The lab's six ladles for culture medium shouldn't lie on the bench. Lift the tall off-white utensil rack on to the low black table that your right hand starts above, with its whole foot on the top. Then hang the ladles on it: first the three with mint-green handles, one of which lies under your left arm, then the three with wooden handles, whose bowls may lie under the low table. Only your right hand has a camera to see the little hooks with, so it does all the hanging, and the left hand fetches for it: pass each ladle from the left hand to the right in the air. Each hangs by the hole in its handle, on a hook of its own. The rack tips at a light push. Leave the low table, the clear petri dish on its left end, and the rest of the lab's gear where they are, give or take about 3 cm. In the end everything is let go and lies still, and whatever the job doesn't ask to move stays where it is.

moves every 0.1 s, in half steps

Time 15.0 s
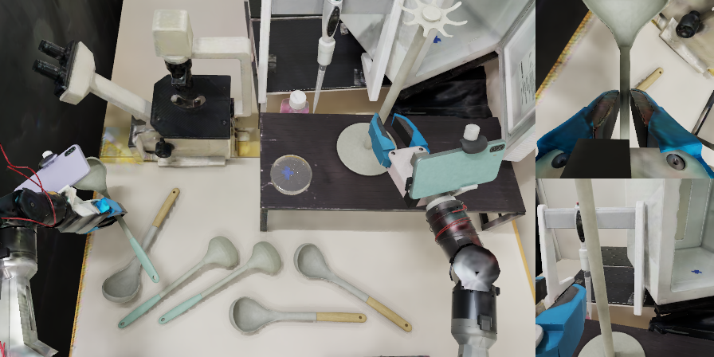C564 R557669365479514597598504520031 L424729339515591539576465554011

R456530488493502511500 L572460517497468463490
R454530489496500511500 L574460519496468461490
R454530492496500511500 L574460519493470461490
R454528492498500510500 L572460517493470461490
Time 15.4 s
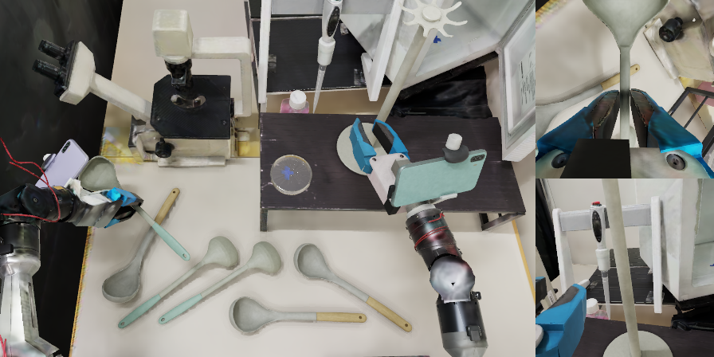C564 R548670362477512597597512521031 L434726343525588541556453568011

R452526493499498511500 L572458517492470460490
R452526493501498510500 L572456517492470460490
R451526495502498512500 L572454517489472459490
R452526496503498513500 L571452519489472459490
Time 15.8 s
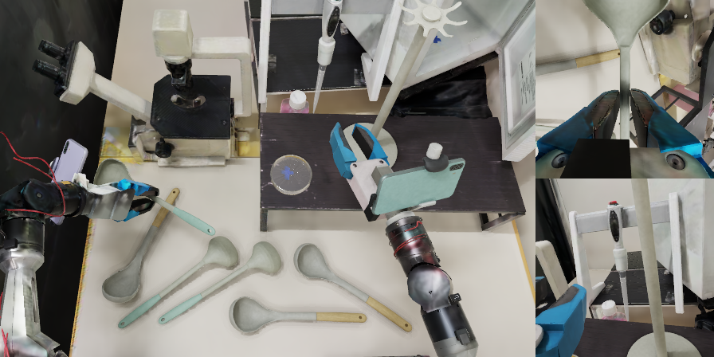C564 R540670360475509596596516524031 L443722346534584542535448578011

R452524496504496515500 L571450519489472459490
R452524496506494513500 L572448517488474458490
R448522494508492512500 L571446519486474459490
R444524495508492512500 L571446519486474459490
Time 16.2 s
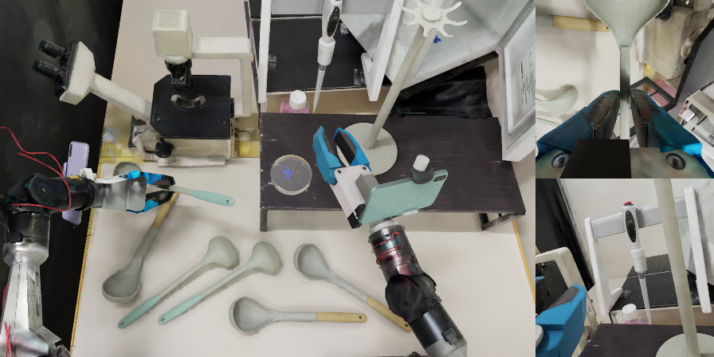C564 R530670358471501596592526528031 L455717350545578543507449586011

R443528498506492510500 L571444519486474459490
R445532500506492510500 L569444520486474459490
R443532498506490510500 L568442524486474459490
R441530498509488511500 L566440525486474459490
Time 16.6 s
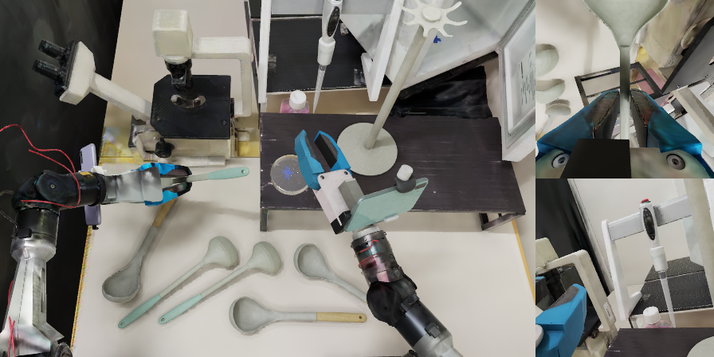C564 R522671357466493594588533534031 L465712353554572543483459590011

R439528496509488511500 L566440525485474458490
R438526495509486511500 L566440525486474459490
R437524493509486511500 L566442522486476459490
R441522495508486509500 L562448518487478463490
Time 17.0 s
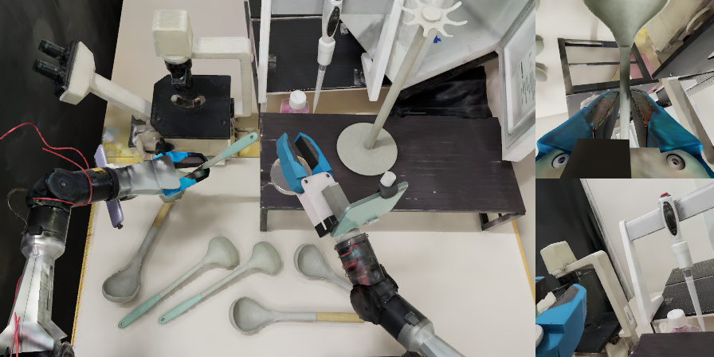C564 R513672356461484591583538542031 L475706357562564546463472588011

R455522496507488505500 L547462510490486472490
R461522497505490503500 L541468505492488478490
R461522497504490502500 L537470503492490481490
R463524497504492502500 L535470504493490482490
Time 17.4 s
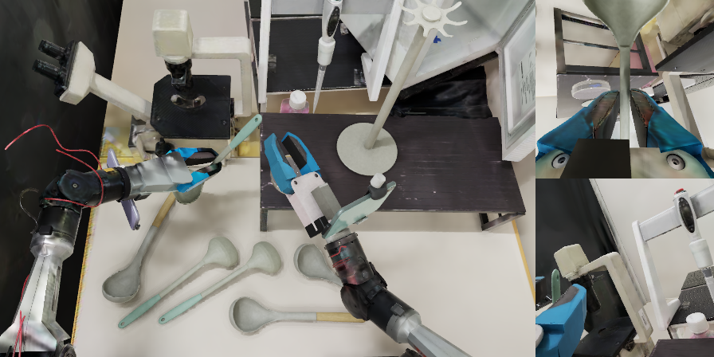C564 R508671356459479589579540546031 L480704359564560548454481587011

R466524497503492500500 L532468504494492484490
R475526498502494499500 L524472501498496488490
R477526498500494497500 L520474499498498488490
R476526497500494497500 L520474499498498488490
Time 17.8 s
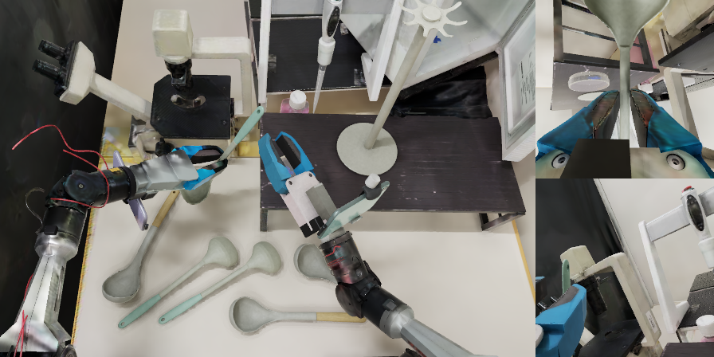C564 R505671355457476587577541549031 L483702360566558548449486585011

R473526496500492500500 L524474501498496488490
R472526498500492500500 L527474501497496487490
R473526496500494497500 L523476499498496488490
R479526497499496496500 L517476499498498491490
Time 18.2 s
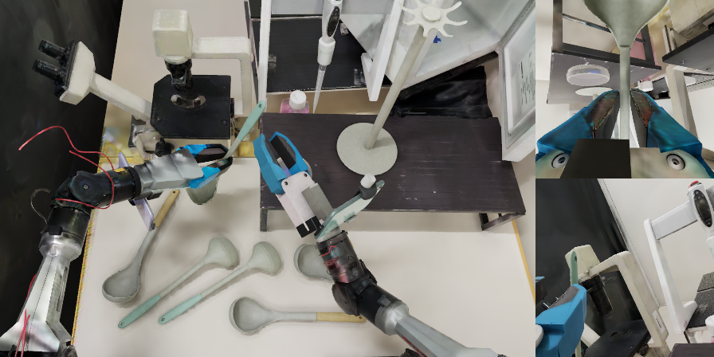C564 R503671355455474586575542552031 L486702361567556549446491584011

R485526497 L513478497
R489524499 L510478497
R490524501 L509478495
R490526501 L509478495
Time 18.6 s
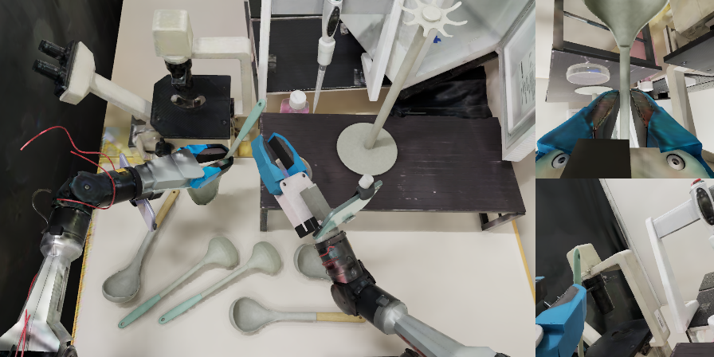C564 R502671355455474585574542552031 L486702361567556549446492584011

R492522499 L509478495
R493516498 L507480496
R496508498 L506482498
L505484496
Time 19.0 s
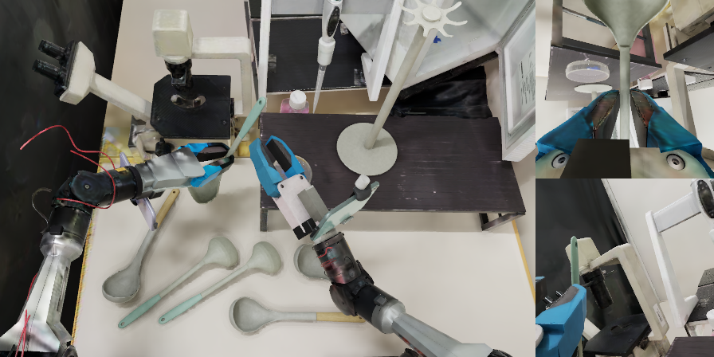C564 R501674355454475585575541552031 L487700361568555549446492583011

L503490495
L503494495
L502496496
L500496497
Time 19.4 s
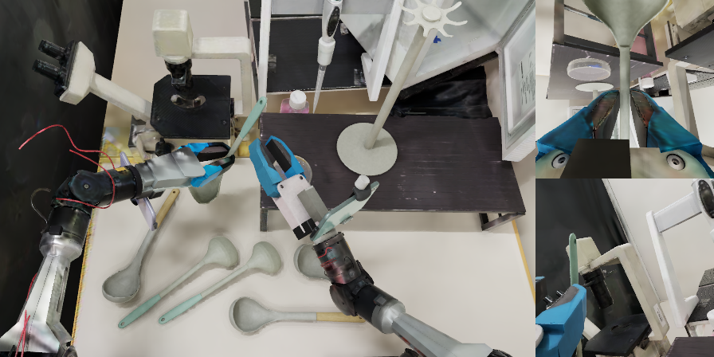C564 R501674355454475585575541552031 L487699360568554549446492584011

hold
hold
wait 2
R487494519499504498500
R476488539496510498500
